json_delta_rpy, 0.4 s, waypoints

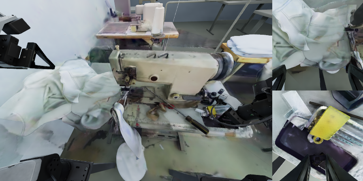R 262 -387 34, 16 14 -98, 58 -81 -2, 27. L 271 354 322, 49 -1 -87, 0 -100 1, 98. Camera 61 5 476, 62 9 -78, 9 -100 -5

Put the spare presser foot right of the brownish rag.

{"right": {"position": {"x": -1.1, "y": 34.1, "z": 34.7}, "rotation": {"roll": -0.8, "pitch": -0.2, "yaw": -21.9}, "grip": 0.24}, "left": {"position": {"x": 0.0, "y": -0.1, "z": 0.0}}}
